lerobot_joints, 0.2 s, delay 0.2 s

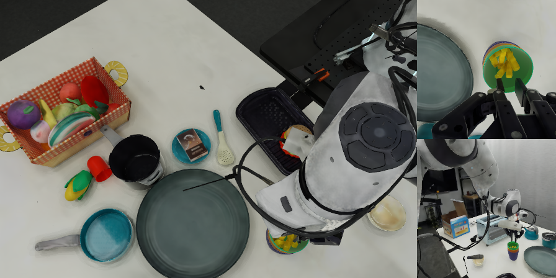R joints 3 17 10 -123 -3 145 -7, 572 135 146, 6 4 -100, -37 93 2, 22. Camera 764 124 756, -30 -34 -89, -76 65 1
{"j1.pos": 2.8, "j2.pos": 17.3, "j3.pos": 10.1, "j4.pos": -122.9, "j5.pos": -3.1, "j6.pos": 145.1, "j7.pos": -7.3, "grip.pos": 25}

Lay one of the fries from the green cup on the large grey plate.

{"j1.pos": 8.6, "j2.pos": 18.9, "j3.pos": 4.5, "j4.pos": -123.6, "j5.pos": -5.5, "j6.pos": 148.8, "j7.pos": 17.0, "grip.pos": 26}
